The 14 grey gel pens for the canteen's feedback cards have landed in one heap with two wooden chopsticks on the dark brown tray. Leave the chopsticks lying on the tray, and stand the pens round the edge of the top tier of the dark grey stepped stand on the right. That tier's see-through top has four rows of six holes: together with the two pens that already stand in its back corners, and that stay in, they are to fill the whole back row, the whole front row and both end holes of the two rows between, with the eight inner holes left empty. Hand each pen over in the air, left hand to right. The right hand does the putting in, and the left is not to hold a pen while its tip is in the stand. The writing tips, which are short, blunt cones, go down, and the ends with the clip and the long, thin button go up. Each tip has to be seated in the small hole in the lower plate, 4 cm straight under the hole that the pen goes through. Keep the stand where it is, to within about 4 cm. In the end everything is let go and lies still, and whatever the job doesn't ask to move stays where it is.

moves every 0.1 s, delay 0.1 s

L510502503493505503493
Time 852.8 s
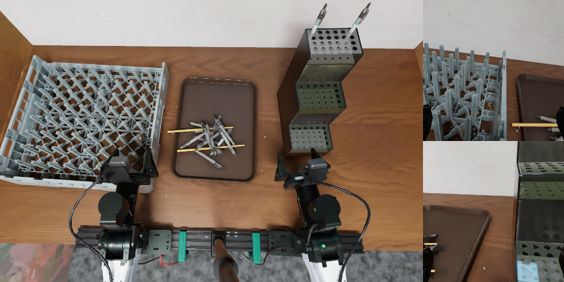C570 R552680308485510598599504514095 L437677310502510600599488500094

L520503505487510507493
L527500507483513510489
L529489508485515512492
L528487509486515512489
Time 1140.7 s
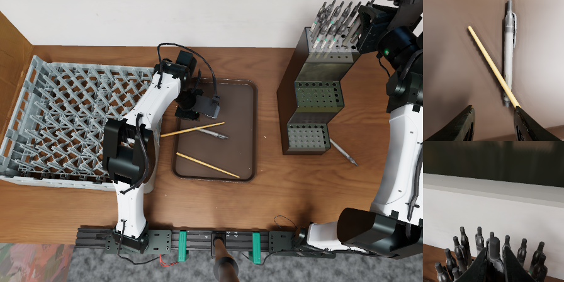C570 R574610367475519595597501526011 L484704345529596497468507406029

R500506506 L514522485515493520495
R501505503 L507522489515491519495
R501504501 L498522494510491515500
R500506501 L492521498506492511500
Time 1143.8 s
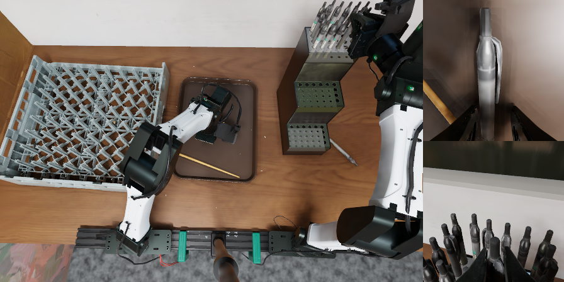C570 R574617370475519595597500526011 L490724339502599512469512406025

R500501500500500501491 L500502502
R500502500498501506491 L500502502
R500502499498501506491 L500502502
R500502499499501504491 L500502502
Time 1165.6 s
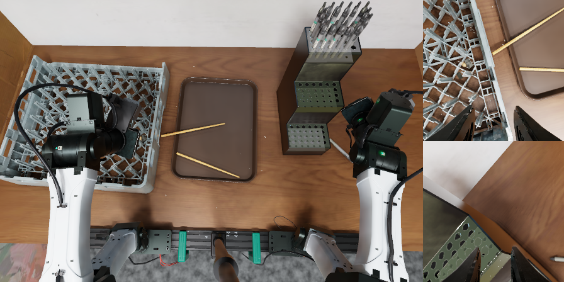C570 R592659333533557575561548437022 L441662314516588545594500465029

R518531489493527518500
R518529490493527517500
R518526492494528517500 L511512508497507503500
R520521494495528516500 L521524516494514507500
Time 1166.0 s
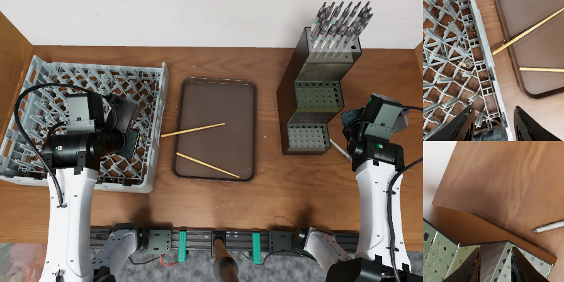C570 R595671328536573558534548419022 L442662314516588545594501465029

R521518497496529515505 L529536522490520510500
R520518498495529515505 L529541522489522512500
R519520498495528515500 L528539522490523513500
R519521499495528515500 L528535523491524513500
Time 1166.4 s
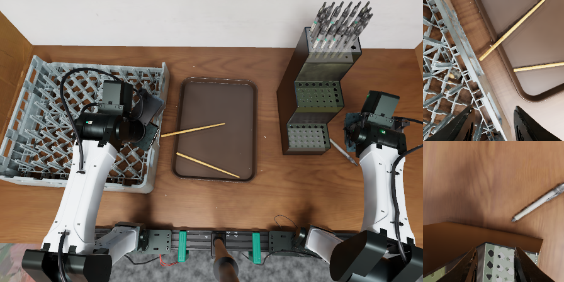C570 R598681324535585540503542409026 L451673321517593532585503447029

R518521500495528515500 L529532525493524513500
R516522501495527516500 L530527530495525512500
R514523502495527516506 L531525530495525511500
R513524502495526517506 L531526531495526511500
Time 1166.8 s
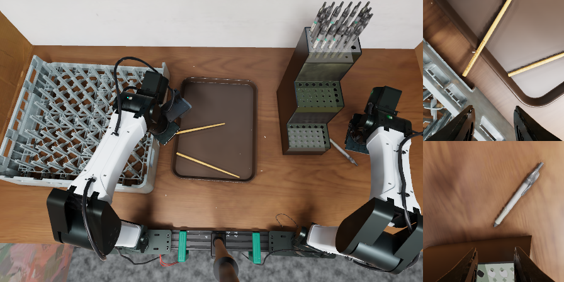C570 R602690321529593522472530409028 L461687327511598516569504428029

R513525502495526517500 L531528530494526511500
R513526502495526517500 L531529528493526512500
R512526502495526517500 L531530527493526512500
R511527502494526517500 L531531527493527511500
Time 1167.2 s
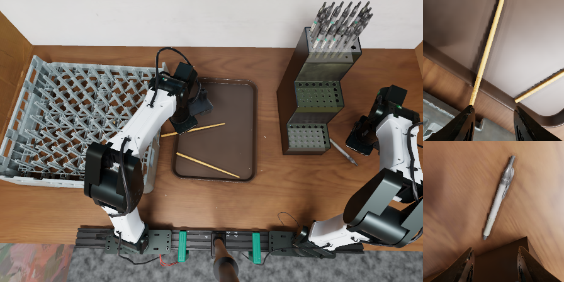C570 R605699319515599508445515418032 L472698336503600505548503412029

R510528502495522514500 L526531525494524510500
R509530503497518511500 L521531522495521508500
R506532504498512507505 L512530513497514506500
R505534505499507504505 L505529507499509503500
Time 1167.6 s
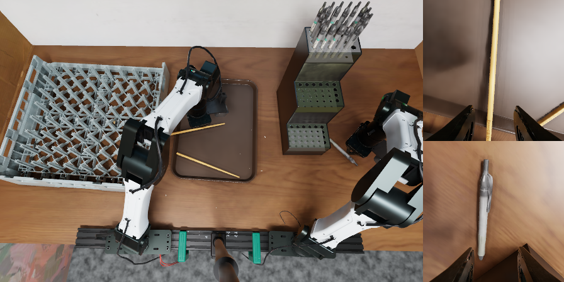C570 R607708318502600499428501431033 L480709343494600497528499404029

R503526503499504502500 L502518504500505502500
R500519497498503503500 L500512500499504502500
R500512496498502503500 L499511497497503502500
R501510498498502502500 L499510496497503502500
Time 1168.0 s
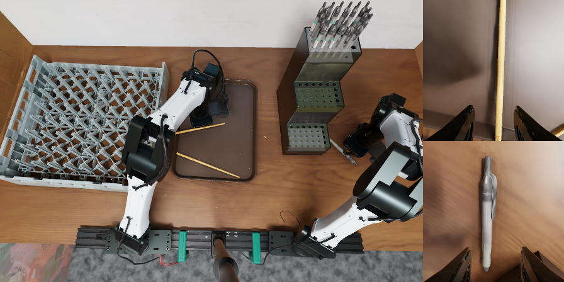C570 R608713320500600501426501433036 L481713345493600499524501403029

R502510497498502502500 L500510496497503502500
R502510497498502502500 L500510496497502502500
R502508497 L500508497498502501500
R501505498 L500505498
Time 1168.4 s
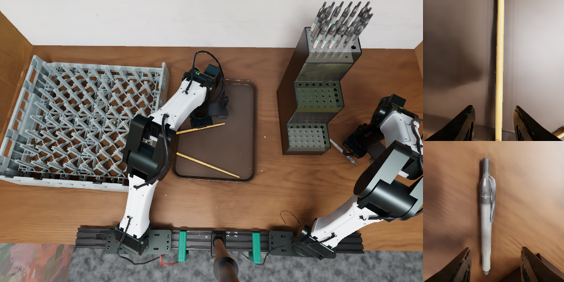C570 R608714319499600500425499434036 L481715344492600497523499403029

R500503500
hold
hold
hold
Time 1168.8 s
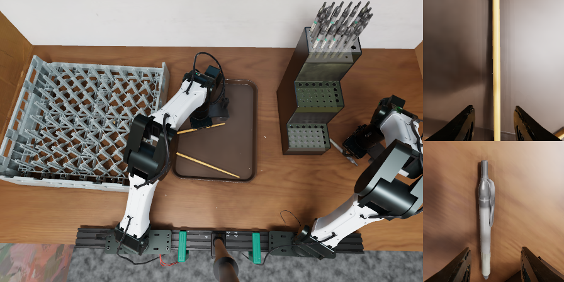C570 R608715319498600499424498434036 L481715344491600497522499402029

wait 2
R503508503 L500505499
R505517506500501500500 L500510498
R505522505 L499513497
R504520503 L499514497
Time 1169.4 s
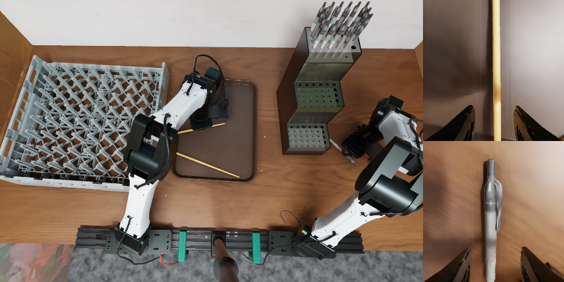C570 R609719320499600500424499435036 L481718344492600497521499402029

R502517501 L499515497
R501516500 L499516497
R500510499 L499511497
R499504498 L500506498
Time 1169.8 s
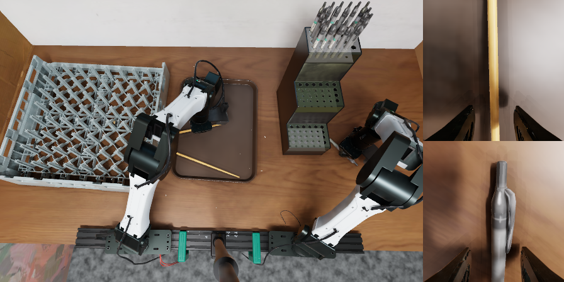C570 R610725321499600500424499435036 L481722343492600497521499402029

hold
hold
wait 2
R497501502499500500488 L500501500500499500471
R495501504499500500488 L500500500500499500471
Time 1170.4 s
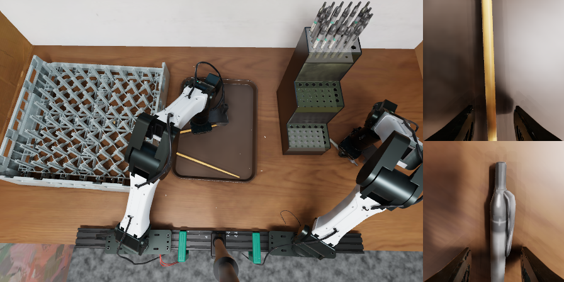C570 R610726321499600499424499435034 L481723343491600497521499402020

R495501504499500500470 L500500500500499500491
R497501503499500500475 L500500500500499500495
R497501503499499500489 L500500500500499500495
R497501503499499500489 L500500500500499500495
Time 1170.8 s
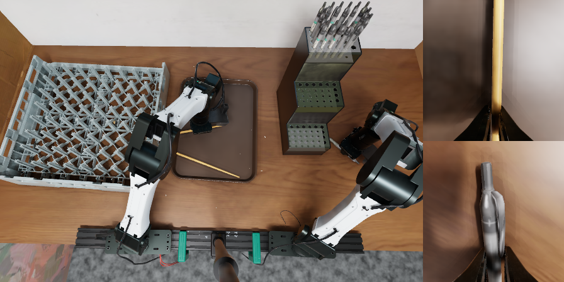C570 R610726321499600500423499436013 L481723343491600497521499402006

R497501503499499500489
R497501503
R497501503
R498500503 L507497502
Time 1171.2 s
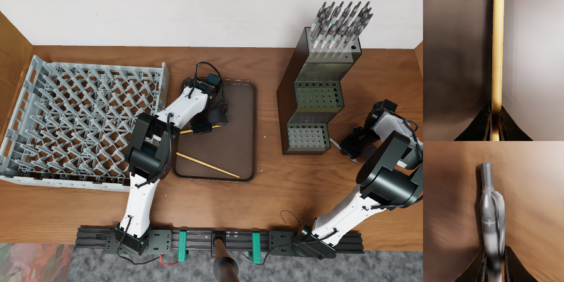C570 R610726322499600500423499437013 L481723343491600497522499402006

R498501502 L515495504
R502486496 L527495509
R504471491 L536495512
R508456489502498499490 L537496513
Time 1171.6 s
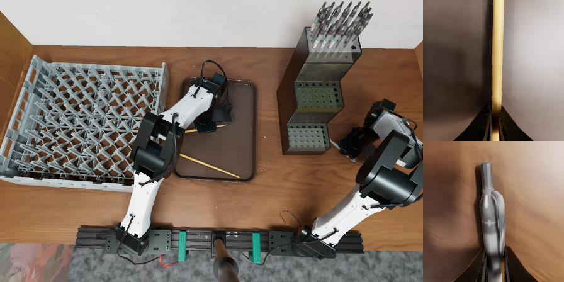C570 R608725320497600496423495436013 L485724343490599496521498402006

R514442493506496496490 L536496513502499497495
R513427488509488495490 L526499510503499493495
R508421482510481495490 L518501508503499490495
R501421476509475495490 L511500504501499491515
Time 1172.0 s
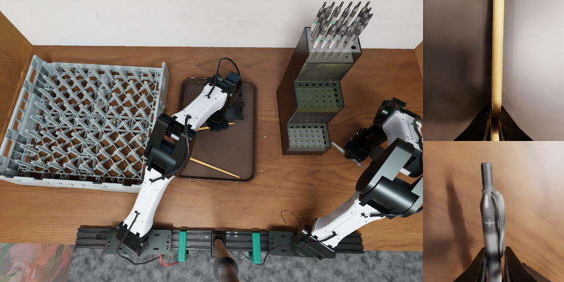C570 R607713313494600492427490432013 L495724346491600498521500402006

R497423475509471495490 L508500500500499493515
R487434479509470496490 L505500497498499494511
R479443482508471496490 L505501494497499495500
R462458489507472496490 L504481493497499495500
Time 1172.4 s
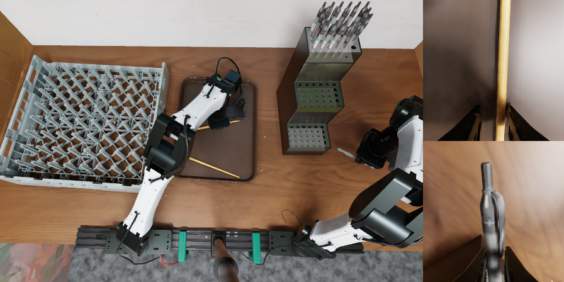C570 R602693304495600494447492416013 L496724348494600502521503402019

R448470495507473496490 L504461493497499495500
R437481496506474498490 L490446490501494493500
R433489492503477499490 L480432495509489489500
R432491492503479499490 L463426488512482486505
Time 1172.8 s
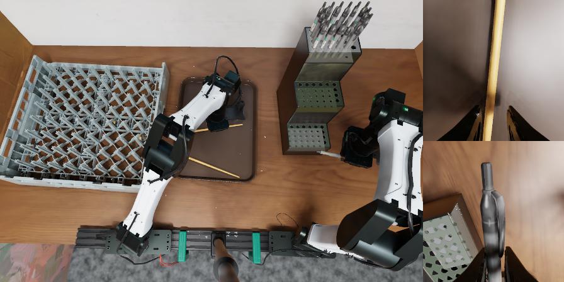C570 R584684304498600497475497403013 L494720342496600494523496403019

R432491492503482499490 L449428485513477485505
R434492492503484500490 L442437479511474486500
R435493493503485500490 L442443475510474486500
R439498497502487500490 L445445474510475486500
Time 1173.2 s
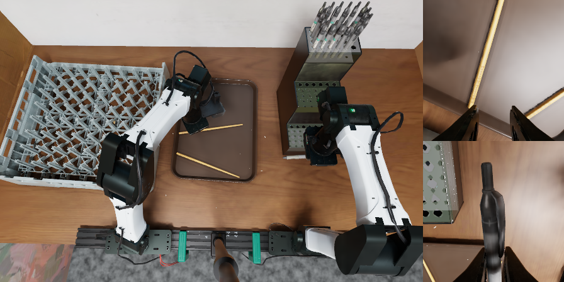C570 R559683304499600497503497400013 L478700336509599506545501411024

R443502502502489500490 L445445475511475485500
R449510514502491500490 L445445475511475485506
R451513524504491501490 L445447474511476485506
R454516531505492502490 L466463481508484490500
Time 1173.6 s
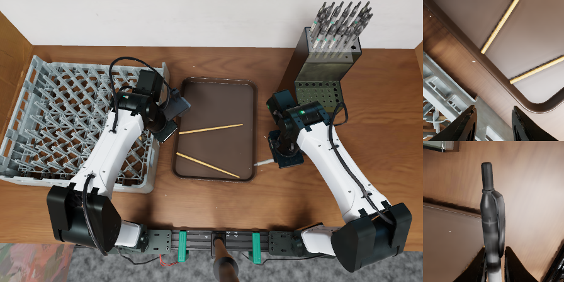C570 R539688304501600494521494402013 L458684327519596521570502428028

R456517533505492502490 L486479490505493494500
R457518534504492502490 L500492496501499497500
R457519535504491502490 L500495496
R456519536504490502490 L499495497
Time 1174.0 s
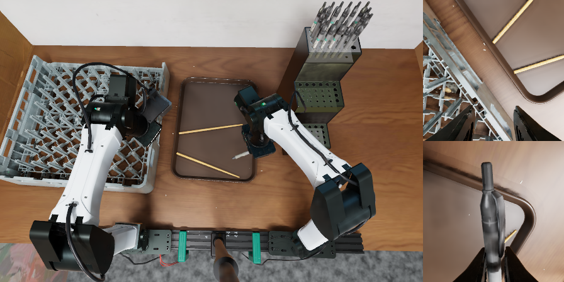C570 R524698314502600494532494405013 L452678324522594527576500435029

R456518536505489502490 L499495498
R457520535505489503490 L499495499
R459522534505489503490 L498495500
R473531525504492502490 L498495500
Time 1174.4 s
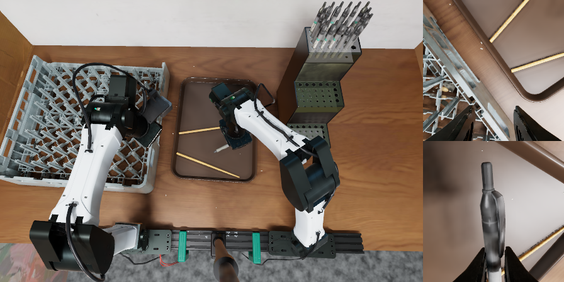C570 R509709324502600495541494409013 L452678324523594526576499435029

R485539517504494502490 L499495501
R496531509503496501490 L499495501
R503525501 L500496501
R505512499 L500497501
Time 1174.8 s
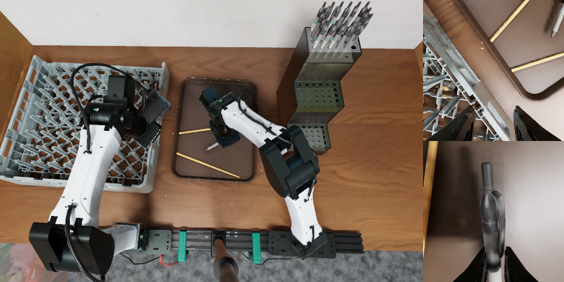C570 R503722330500600498545498411013 L452678323523594526576499436029

R504503500 L500497501
R503498501 L500498501
R503497502 L500498501
R503497502 L500498502
R503497502 L500498502
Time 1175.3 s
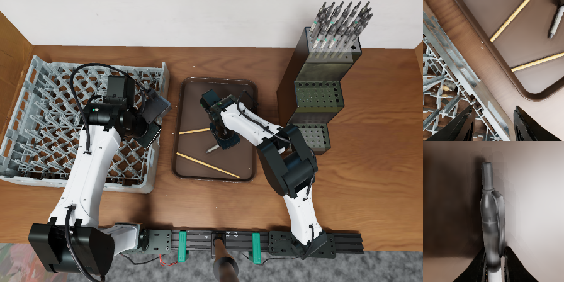C570 R503725329501600497546497411013 L452678323523594526576499436029

R502497502 L500498501
R502496502 L500498501
R502496502
R502496502
